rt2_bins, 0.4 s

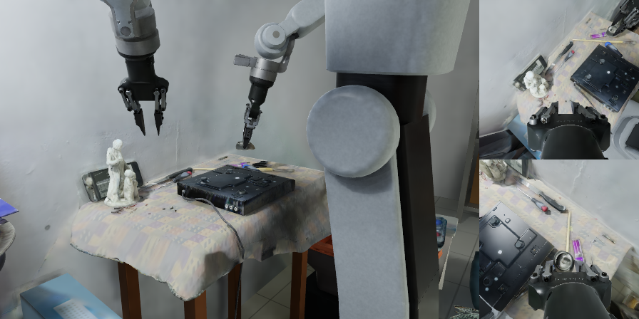R 438 -181 90, 20 15 -97, 64 -76 1, 45. L 399 182 190, 27 -32 -91, -76 -65 0, 28. Camera -238 682 352, 60 -75 -27, -78 -63 0

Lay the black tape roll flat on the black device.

0 104 167 127 128 129 103 177 128 128 128 128 128 128 184
